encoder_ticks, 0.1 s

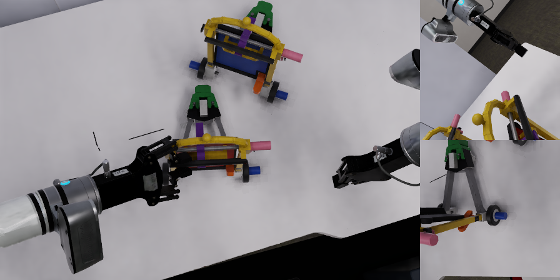R joints 17 71 -120 -89 101 63 25, 250 -182 185, -3 57 -82, -23 -80 -55, 0. L joints -45 -82 172 52 163 -57 -167, 334 47 215, 13 -92 -36, -67 18 -72, 19. Camera 163 50 978, 25 -7 -97, -27 -96 0
2237,2855,680,1037,3194,2765,2327,0,1535,1111,4007,2635,3901,1399,143,19

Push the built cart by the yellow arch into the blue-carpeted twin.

2237,2855,680,1037,3194,2765,2327,0,1547,1145,4009,2647,3904,1376,143,20
